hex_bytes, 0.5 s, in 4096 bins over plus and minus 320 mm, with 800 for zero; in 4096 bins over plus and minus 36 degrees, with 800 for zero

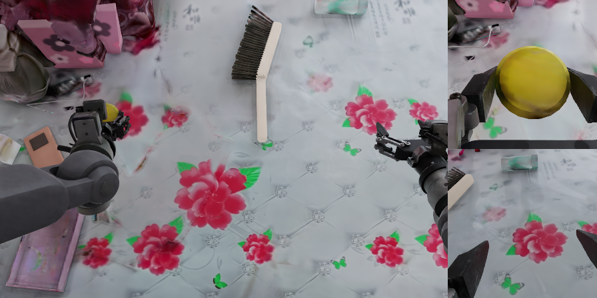R 343 683 377, -3 47 88, 100 0 3, 88. L -326 704 437, -23 57 79, 97 16 17, 63. Camera 855, -5 90 43, 100 6 0

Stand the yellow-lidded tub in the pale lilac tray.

8008008008008008000004C94C3618BD361B2D8BDD
